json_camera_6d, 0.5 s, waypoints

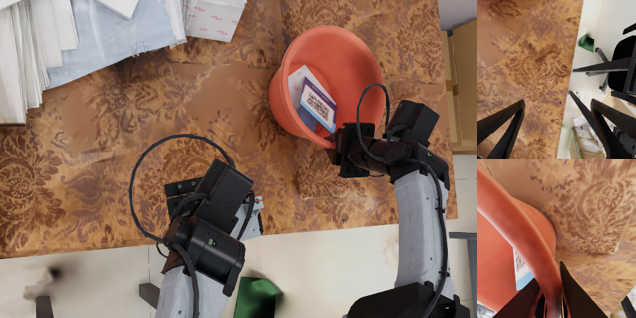R 186 -32 926, -41 -19 89, -6 98 18, 17. L -70 105 749, -8 5 100, 20 98 -3, 98. Camera 856, 41 -10 -91
{"right": {"position": [0.186, -0.032, 0.926], "rotation": [0.909, -0.024, 0.416, -0.059, 0.981, 0.185], "gripper": 0.017}, "left": {"position": [-0.070, 0.105, 0.749], "rotation": [0.976, -0.199, 0.083, 0.202, 0.979, -0.032], "gripper": 0.098}}

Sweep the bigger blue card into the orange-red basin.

{"right": {"position": [0.188, -0.033, 0.928], "rotation": [0.916, -0.014, 0.401, -0.062, 0.982, 0.176], "gripper": 0.000}, "left": {"position": [-0.069, 0.105, 0.749], "rotation": [0.977, -0.198, 0.083, 0.201, 0.979, -0.032], "gripper": 0.098}}
